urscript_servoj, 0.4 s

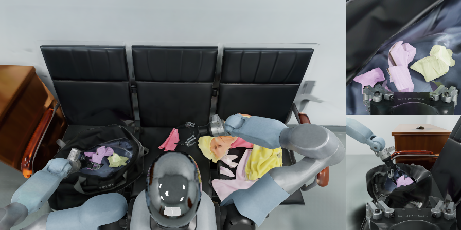R joints -94 -51 46 114 101 26 -40, 384 4 340, 0 92 -40, 100 0 0, 84. L joints -1 18 62 -108 -68 20 21, 344 473 76, 47 -23 -85, -42 -91 1, 91. Camera -110 -7 1231, 57 3 -82, 4 -100 -1
servoj([-1.6452, -0.8953, 0.8023, 1.9924, 1.7556, 0.4522, -0.7033]) # right
rq_move(49) # right
servoj([-0.0175, 0.3119, 1.0827, -1.8838, -1.1909, 0.3517, 0.3675]) # left
rq_move(30) # left

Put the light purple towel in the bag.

rq_move(45) # right
servoj([0.0010, 0.4898, 0.8503, -1.9599, -1.2128, 0.4863, 0.5377]) # left
